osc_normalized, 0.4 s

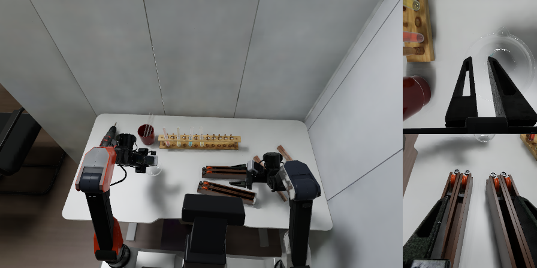R 329 -109 113, 4 97 -24, 100 -4 1, 64. L 378 250 78, 33 -53 -78, -92 -1 -39, 15. Camera -92 4 1042, 56 3 -83, 8 -100 1

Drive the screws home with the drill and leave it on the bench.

[0.000, 0.000, 0.000, 0.000, 0.000, 0.000, -0.37, 0.053, 0.338, 0.039, 0.295, -0.062, -0.060, 0.66]
